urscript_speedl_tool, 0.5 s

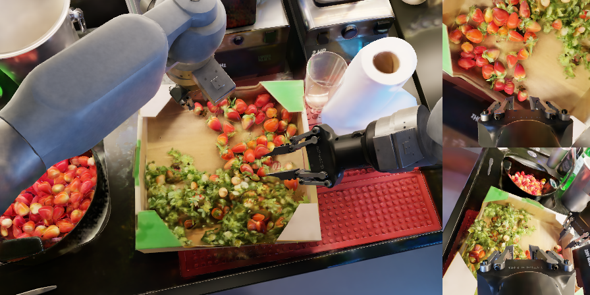R 75 608 200, -72 68 8, -22 -34 91, 28. L -50 702 362, 1 99 14, -79 9 -61, 30. Camera 755, -1 94 35, 100 1 0

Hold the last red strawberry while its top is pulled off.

speedl(in_tool([0.000, 0.000, 0.000, 0.00, 0.00, 0.00]), a=5) # right
rq_move(184) # right
speedl(in_tool([-0.010, 0.006, 0.071, -0.02, -0.01, -0.03]), a=5) # left
rq_move(183) # left
